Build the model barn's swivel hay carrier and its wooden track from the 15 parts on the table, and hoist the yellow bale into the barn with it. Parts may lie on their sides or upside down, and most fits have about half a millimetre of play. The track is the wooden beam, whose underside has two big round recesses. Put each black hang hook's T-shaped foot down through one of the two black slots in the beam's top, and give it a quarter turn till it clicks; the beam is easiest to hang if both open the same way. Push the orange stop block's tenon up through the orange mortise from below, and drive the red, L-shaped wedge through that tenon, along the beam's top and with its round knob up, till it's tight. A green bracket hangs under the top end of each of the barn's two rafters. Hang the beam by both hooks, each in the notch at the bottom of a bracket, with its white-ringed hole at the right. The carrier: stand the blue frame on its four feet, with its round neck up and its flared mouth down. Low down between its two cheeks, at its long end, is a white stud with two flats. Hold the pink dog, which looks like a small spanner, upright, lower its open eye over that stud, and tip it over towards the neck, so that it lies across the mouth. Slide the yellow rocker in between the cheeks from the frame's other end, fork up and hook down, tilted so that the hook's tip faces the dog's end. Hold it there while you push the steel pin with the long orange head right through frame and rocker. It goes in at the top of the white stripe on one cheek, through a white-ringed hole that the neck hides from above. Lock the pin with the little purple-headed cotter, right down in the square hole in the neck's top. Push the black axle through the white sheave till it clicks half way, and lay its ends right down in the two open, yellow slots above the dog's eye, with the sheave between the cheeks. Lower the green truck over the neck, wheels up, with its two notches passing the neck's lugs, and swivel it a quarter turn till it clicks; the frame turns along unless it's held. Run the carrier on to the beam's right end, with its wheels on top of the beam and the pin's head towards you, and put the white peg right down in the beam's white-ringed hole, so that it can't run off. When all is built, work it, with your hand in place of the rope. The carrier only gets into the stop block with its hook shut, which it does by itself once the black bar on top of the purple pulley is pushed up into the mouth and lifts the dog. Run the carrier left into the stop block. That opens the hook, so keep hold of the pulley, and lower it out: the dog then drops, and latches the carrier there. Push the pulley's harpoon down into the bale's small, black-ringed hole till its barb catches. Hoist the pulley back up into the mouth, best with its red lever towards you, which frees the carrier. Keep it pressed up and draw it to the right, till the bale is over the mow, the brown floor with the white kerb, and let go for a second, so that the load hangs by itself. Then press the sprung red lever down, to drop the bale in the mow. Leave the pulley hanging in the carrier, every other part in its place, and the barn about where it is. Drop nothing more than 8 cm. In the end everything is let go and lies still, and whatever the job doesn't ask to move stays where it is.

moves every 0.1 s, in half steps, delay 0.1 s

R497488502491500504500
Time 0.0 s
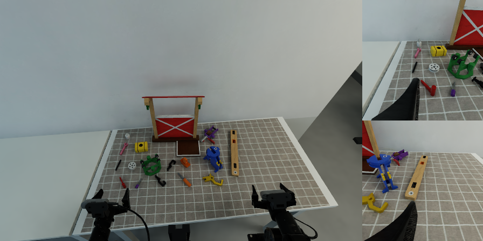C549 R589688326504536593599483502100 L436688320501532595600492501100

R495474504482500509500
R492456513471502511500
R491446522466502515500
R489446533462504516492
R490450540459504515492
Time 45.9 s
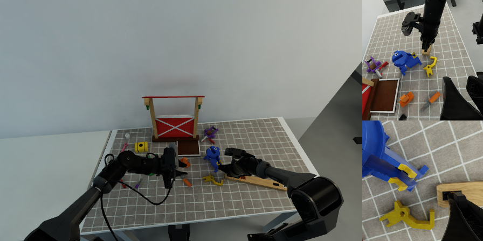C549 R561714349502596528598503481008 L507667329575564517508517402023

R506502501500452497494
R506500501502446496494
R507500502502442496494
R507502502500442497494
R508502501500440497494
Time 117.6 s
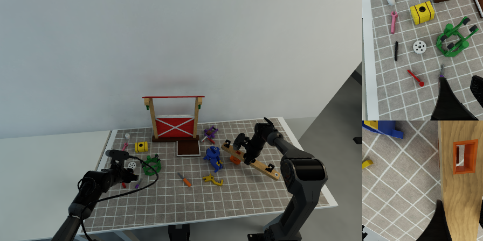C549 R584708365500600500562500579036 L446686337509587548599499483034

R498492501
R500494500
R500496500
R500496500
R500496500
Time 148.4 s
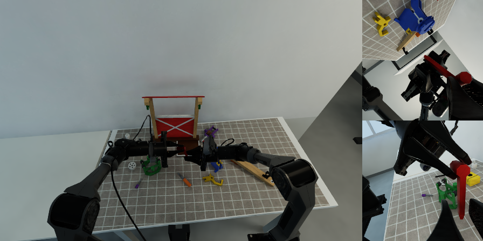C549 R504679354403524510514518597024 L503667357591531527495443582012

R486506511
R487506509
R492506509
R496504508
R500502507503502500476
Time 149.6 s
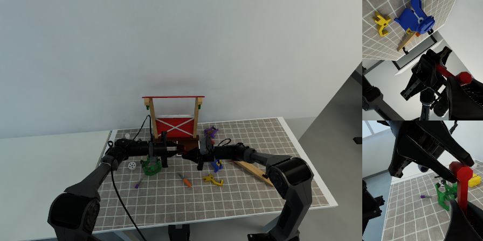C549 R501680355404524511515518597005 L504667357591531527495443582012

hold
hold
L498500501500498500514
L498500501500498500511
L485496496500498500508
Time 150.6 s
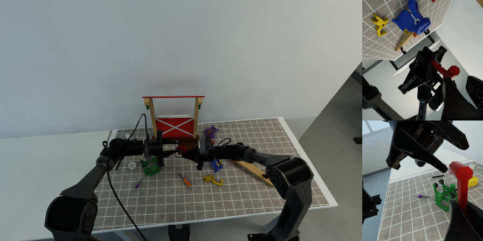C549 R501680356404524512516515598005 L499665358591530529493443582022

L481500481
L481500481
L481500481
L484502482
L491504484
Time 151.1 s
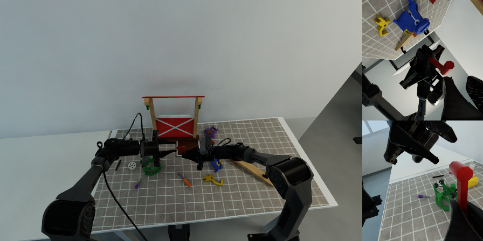C549 R501680356404524512516516597005 L495664357591530529492443582022

L495506486
L498506487
L498506487
L498506487
L498506487
L498506487
L498504491
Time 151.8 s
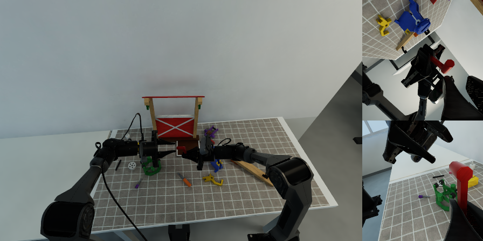C549 R501680356404524512516516597005 L495664356591530529493443582022

L498502494
hold
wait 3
R491486514503516500497
R484472529506532501497
R488458551508554497497
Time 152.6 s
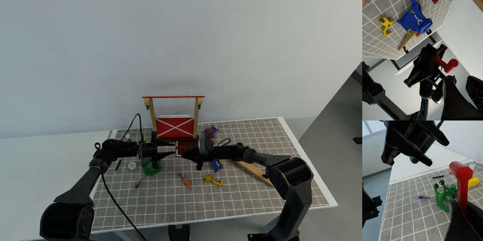C549 R500680356404524514519516597005 L494664355591531528494443582022

R498450568509568496497
R522456573500576490497 L526486518500494503500
R541466569492576489497 L552470536501488504500
R561482549479572485497 L572456551504482502507
R570492531470566483497 L580452558504480499507
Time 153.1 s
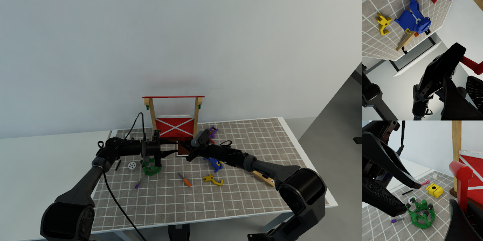C549 R502671368421528555559513579005 L499661357590532531493443582024

R573508501457556482497 L572472554503484498500
R572516479449546481497 L564488550502486496500
R560512460445532486497 L542500536502492499500
R537502465461518491497 L522500526502494499500
R528498454458508496497 L507498520
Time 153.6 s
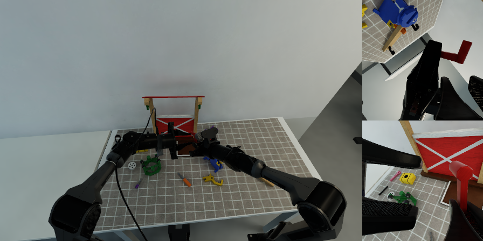C549 R516674366448555565585523548005 L511657363588531537487442580028

R520482450458500501497 L505496516
R520468446457496502497 L505498516
R521454467469494505497 L505496516
R523448491481494504497 L506498515
R517460503492494503497 L505496514
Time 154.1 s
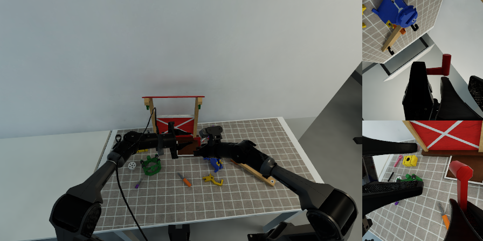C549 R519671357448571548585536538005 L511657363588531537487442580028

R511472502 L503498515
R506486498 L505498514
R504488499 L505498514
R503488500 L505498514
R504488499 L505498514
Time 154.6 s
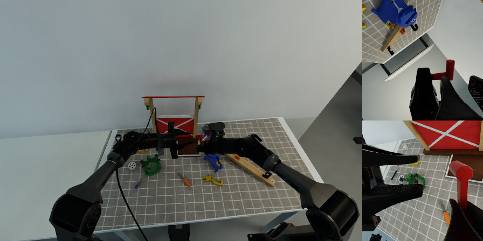C549 R520668357447572545584538538005 L511657363588531537487442580028

R504488499 L505498514
R504488499 L504498512
R503486500 L502498509
R503488500 L501498504
R503488500
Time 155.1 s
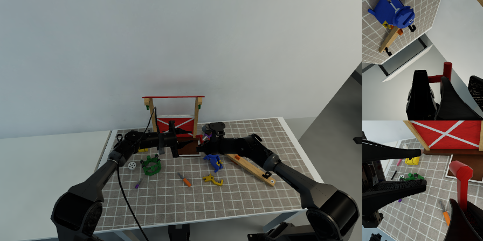C549 R521668357447572545584538539005 L512657365587530539485442580028

R503490500
R503490500
R503490500
R503490500
R503492500
R500496500
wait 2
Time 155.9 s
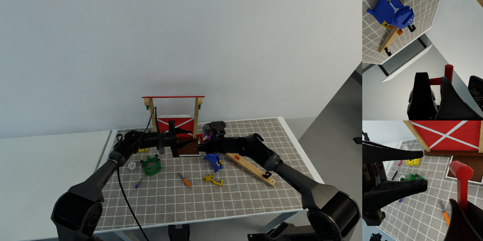C549 R521667357446571545584538539005 L512657365587530539485442580028

hold
L515506507
L528510511
L533512515503500500500
L527508513
L521506512
L519504509
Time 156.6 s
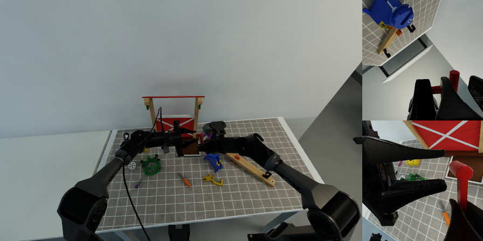C549 R521667358446571545584538539005 L517659367587530539486441579028

L518504507
L515504507
L515504507
L515504507
L512502506
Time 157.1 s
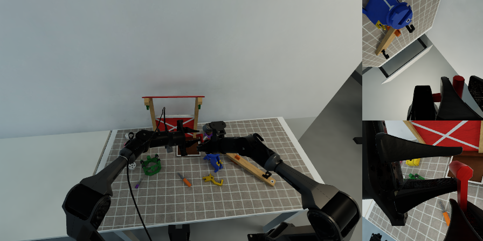C549 R521667358446571545584538539005 L520660369587530539486440579028

L508500504
hold
L501500502500500500472
L500500500500500500472
L500500500500500500486
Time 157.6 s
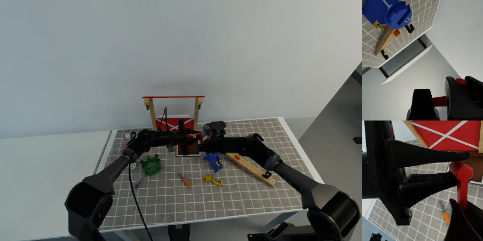C549 R521667358446571546584538539005 L522660370587530539486440579014

L500500500500500500489
L500500500500500500489
L500500500500500500489
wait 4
R500500500500500500514
R500500500500500500511
R513486491500502500508
R524472482
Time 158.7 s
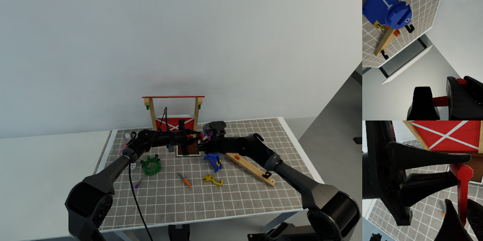C549 R521666358446571546584538539016 L522661370587530539486440579012

R531464475
R534464475
R524478482
R514490492
R508498497
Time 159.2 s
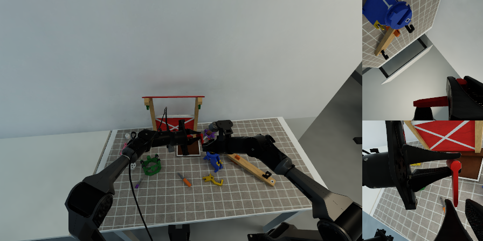C549 R525660353446570546583539539016 L522661370587530539486440579012

R506500501
R506500501
R506500501
R504500499
R504502499
R504500499
R503500500
hold
hold
R504502499
R504502499
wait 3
R528524514487514499500 L498510511512496509490
R554544530476528501500 L498522524522492516490
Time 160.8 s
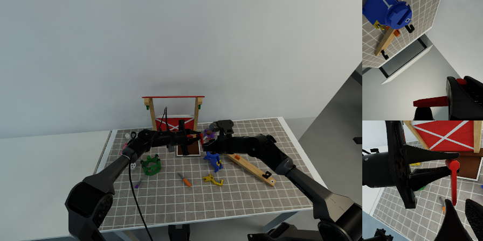C549 R526660354446571546584539538016 L522661370587530539486440579013

R587564540462544503500 L499538543540492530490
R606582543455554506500 L499552556551492542490
R618588535450560510505 L505566561555496551490
R620586528450562512505 L512570563556500556490
R619580517452564516507 L521566559554506557490
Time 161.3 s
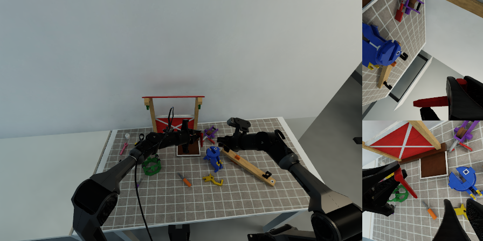C549 R547670362460580545589545499019 L522668379577536552500418557013

R616578509453564517500 L527562557554510560490
R613574498454564522506 L532558551555512561490
R610572491455564523500 L537554547557512560490
R606570482456564525506 L541548542557512560490
R601566475457564526500 L545540537558512559490
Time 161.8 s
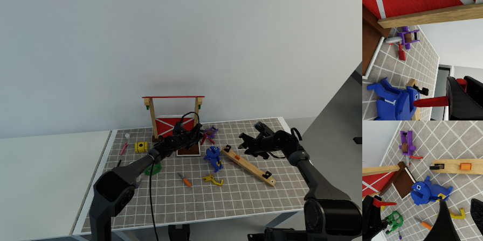C549 R572683363470588537571547447029 L530680388566544561538410524013

R595564467458566531506 L550530528560514558490
R590562464459566532500 L554522522562514556490
R581560458462566533506 L561512512562514554490
R576556454463566535500 L565504504565514551490
R569554452466566538506 L571492492567514547490
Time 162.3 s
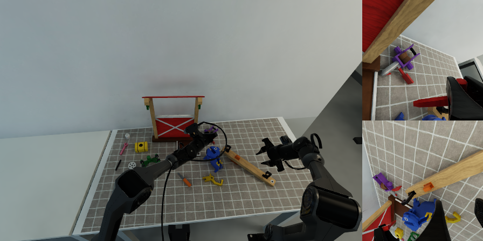C549 R592692357470591529529538412038 L542687392557541571569429486013

R563552451467566539500 L577482483569514543490
R555552450471566541507 L587472466571516539490
R548550450472566543505 L596466452573516535490
R539550452476566545507 L609468432574518533490
R531550455478564544505 L618474418574518530490
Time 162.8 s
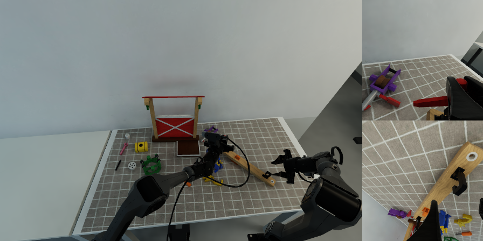C549 R607701348463588528478521405048 L560686385557522579581466452013

R521550465482558540500 L622500413563514525490
R514550472486554538500 L621522415554510522490
R499554488491540532500 L607546426539504519490
R488558501493530525500 L591562438527498517490
R485542506496518515500 L566564454517496513490
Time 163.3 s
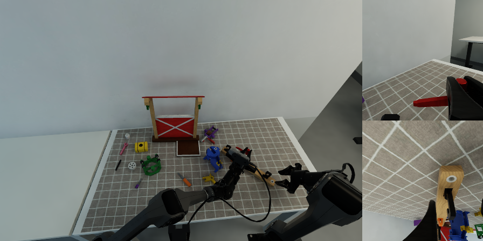C549 R611709343455582535443503418052 L585691367564503577577501436013

R488526504497510510500 L548562464510494510490
R490514500499504506500 L533548473506496508490
R489510498 L522536479505496506490
R489510498 L512516489
R489510498 L504502495
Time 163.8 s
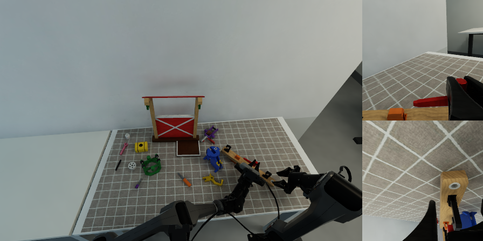C549 R611712344454581537438501422052 L594704360562504578578510438013

R490510497 L500494500
R490510497 L498492501
R489510498 L498492501
R489510498496500505500 L498494501
R489510498496500505500 L498494501
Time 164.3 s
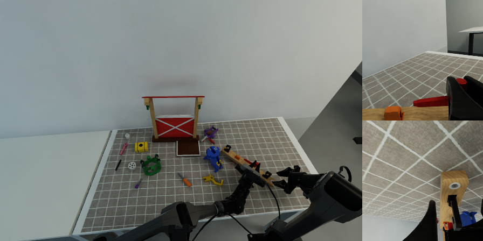C549 R611712344454581537438501422052 L595704360562504578578510438013

R490510497496502505500 L498494501
R490510497 L498494501
R490510497 L498494501
R490510497 L498496501
R490508497
R490508497
R493506498
R494504499
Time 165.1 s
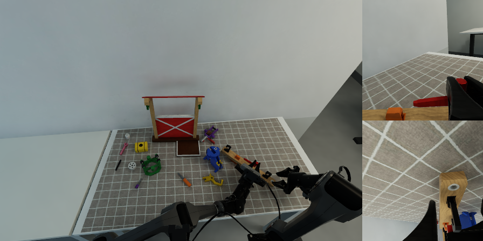C549 R610713344454581537438500422052 L595703360561503579578511439013

R494504499
R494504499
R494504499
R496504501
R496502501
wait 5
R489516506 L498504504
R483528510 L496506508
R481532514 L494510509
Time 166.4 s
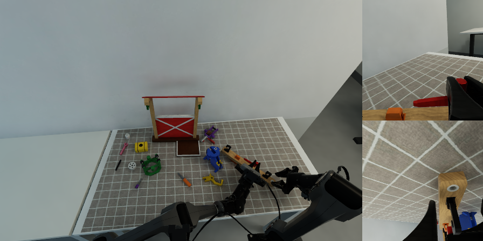C549 R609714344453580536437498422052 L595703360562503579578511438013

R487524512 L493510510
R491520512 L491514512
R493518510 L491516512
R492516509 L491520512
R493516508503498498500 L491522512
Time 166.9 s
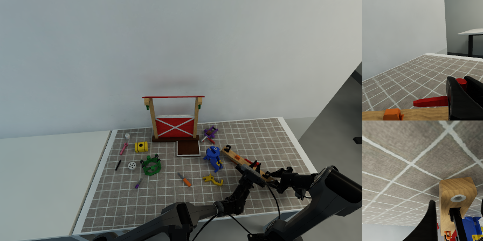C549 R606719346453580536437497423052 L595704359563502578577511438013

R493514508 L491524512
R493514508 L490522513498496501490
R494512505 L491520512
R497508502 L491512512
R498504501 L493506510
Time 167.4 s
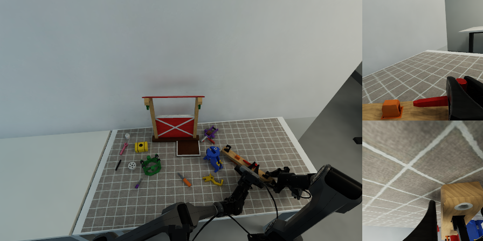C549 R604722348453580537437498423052 L595708360562503578577512438013

R500502500502498499460 L493500510
R500502500500498500460 L493500510
R502502499500498500463 L493502510
R502502499500498500466 L493502510
R502500499502498499466 L493502510
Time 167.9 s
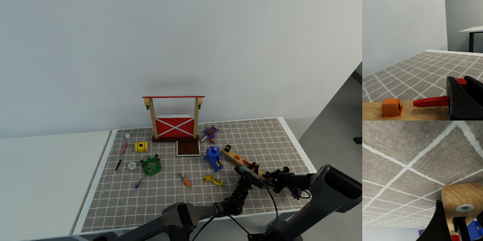C549 R604722348453580537437498423036 L595708360562503578578512438013

R500502500500498500466 L493502510
L493502510
L494500509
L496500508
L498500504
hold
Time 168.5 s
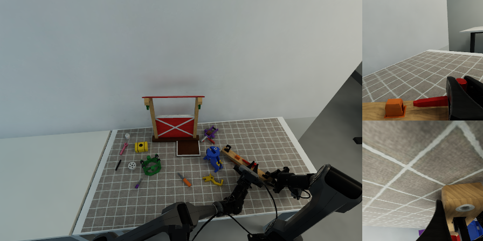C549 R604722348453580537437498423036 L594708361561503579578512439013

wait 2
L496504501
L492504503
L492504503
L496502501
L500494500
L499492498
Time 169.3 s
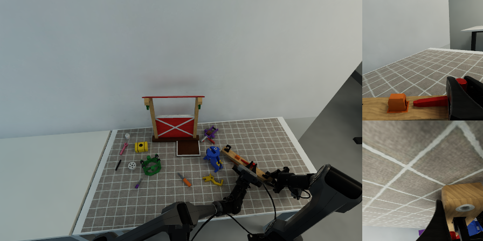C549 R604722348453580537437498423036 L593709362561504579579511439013

L500492497
L500494497
L500492497
L502492499
L500492497
L500492497
L500494497
L500492497
L502492499
L502492499
L500494497
L500492497
L500492497
L500494497
L502492499
L502492499
L500492497
L500492497
L500492497
L500492497
L500492497
L502492499
L502494499
L502494499
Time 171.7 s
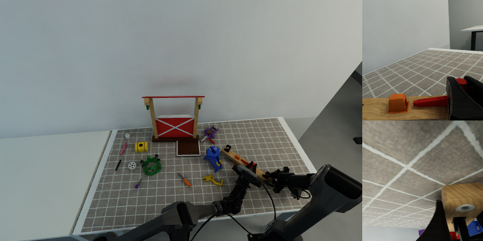C549 R604722348453580537437498423036 L593709362561504579578512439013

L500494500
L497494502
L494494505
L492494506
L490494510503500500490
L490494510
L490494510
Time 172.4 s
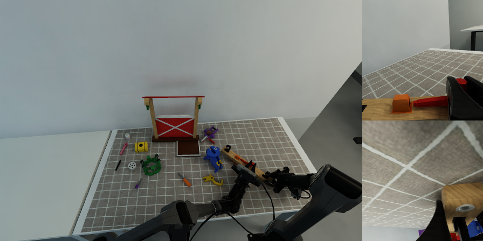C549 R604722348453580537437498423036 L591709362561504579578512439013

L489494508
L489494508
L489494508
L488494511
L488496511
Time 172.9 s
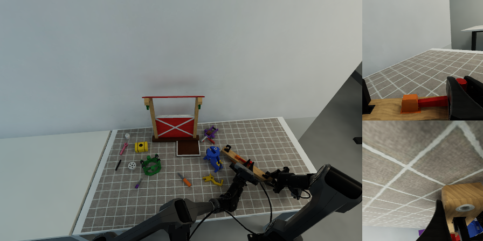C549 R604722348453580537437498423036 L589708364561504579578513439013

L487496512
L487496509
L486496511
L486494511
L487494509
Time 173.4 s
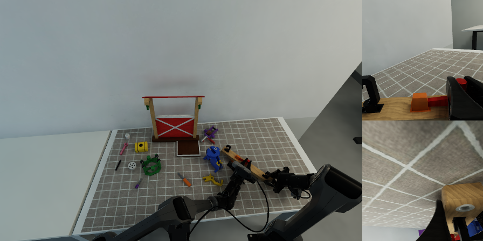C549 R604722348453580537437498423036 L587709366561504579578512439013

L487494512
L487494512
L487494509
L486494511
L486494511
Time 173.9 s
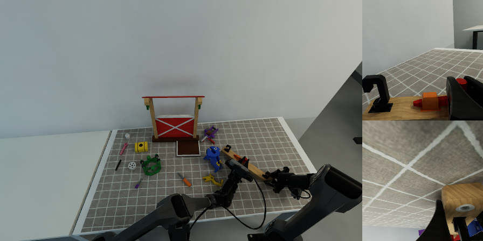C549 R604722348453580537437498423036 L584708368561504579578512439013

L485492513
L482492516
L479492518
L480492520
L475492523
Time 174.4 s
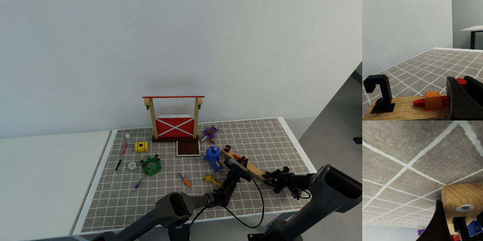C549 R604722348453580537437499422036 L583708368563504578577511437013

L473490527502494499490
L470490530502494499490
L473490530502492499490
L474490529503492498490
L474490529503492498490
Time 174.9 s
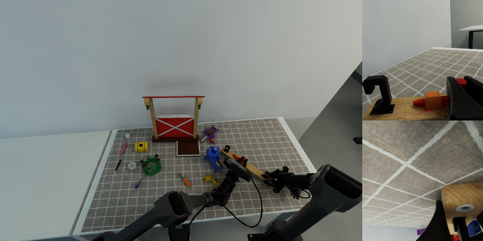C549 R604722348452580537438499422036 L583708368564505577576511436013

L474490529503492498490
L474490529503492498490
L475490531503492498490
L475490531502490499490
L475490531502490499490
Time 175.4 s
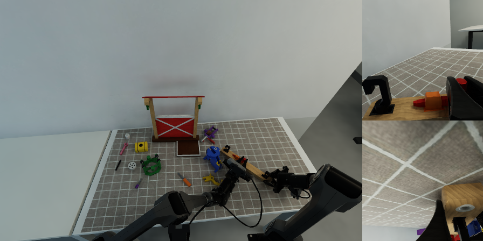C549 R604722348452580537438499422036 L583708368565505576575511435013

L475490531503490500490
L476490528504492499490
L476490528504492499490
L475490531503492498490
L475490531502490499490
L475490531502490499490
L474490529502490499490
L476490528504492499490
L477490529504492499490
L477490529503492500490
L474490529502490499490
L474490529502490499490
L475490531502490499490
L475490531504492499490
L476490528504492499490
L474490529502490499490
L475490531502490499490
L487492517503494500490
L498494504501498502490
L500496500501500502490
L505498496
L503498498
hold
R500500500500500500514
R500500500500500500511
R500500500500500500509 L500496503
R496494501504494499500 L500496503
R496494501504494499500
R496494501504494499500
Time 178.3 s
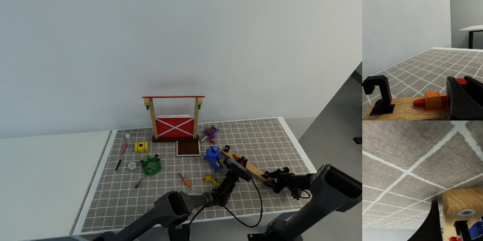C549 R604723348453580537436497423046 L583708368564505576576512436012

R508472491503494498500
R521450482503494498500
R531432475503492498500
R530422473506490498500
R527414465511476484500
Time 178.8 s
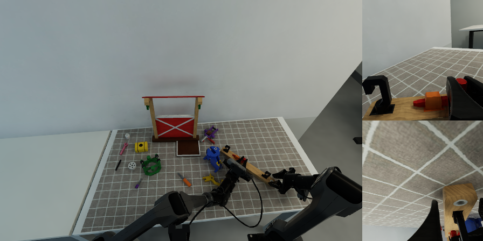C549 R610718345454581536435497424046 L583708368564505577576512436012

R525410459515462469500
R521414462520448456500
R517424463519440449500
R510434470520436446500
R509440476518436444500
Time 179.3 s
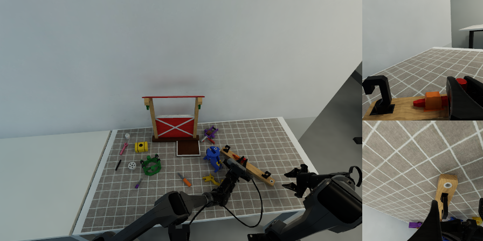C549 R617704337466587534455517412046 L583708368564505577576512436012

R506444478516436444500
R505448479516434444500
R504450482514434442500
R504450485512434442500
R502452486510436440500
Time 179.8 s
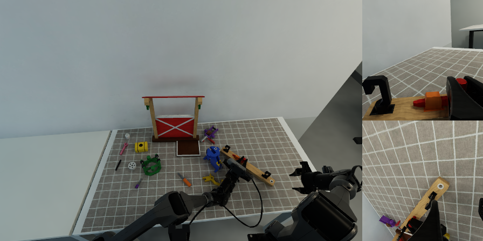C549 R620695332485593534500534406046 L583708368564505577576512436012

R502454486509436441500
R503454488508436440500
R501456487505436439500
R501456487502436439500
R499454488502438439500
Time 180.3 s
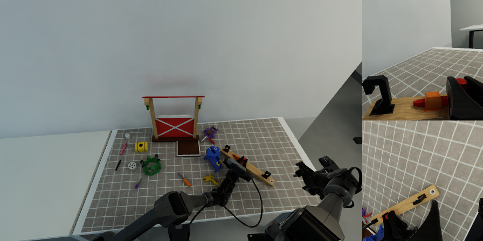C549 R623687330508592537547530417046 L583708368564505577576512436012

R500456490500444443500
R498460491498448447500
R498466491497458455500
R496470491497464462500
R495480494498474474500
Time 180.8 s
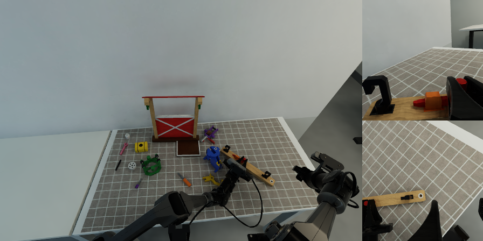C549 R626680328525587542577509436046 L583708368564505577576512436012

R493486498500482483500
R493492500500488490500
R493492500500490493500
R492494499500490493500
R492494499500490493500
R492494499500490493500
R493494500501490494500
R493492500501490494500
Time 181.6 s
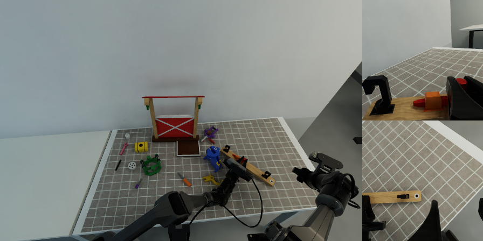C549 R626679327528586544581504441046 L583708368564505577576512436012

R494494499499492496500
R493494500500494497500
R493494500
R493494500
R493494500
R493494500
R493494500
R493494500
R494494499
R494494499
R493494500
R493496500
R493494500
R493494500
R493494500
R493494500
R494496499 L498470501
R494496499 L498438501503500498490
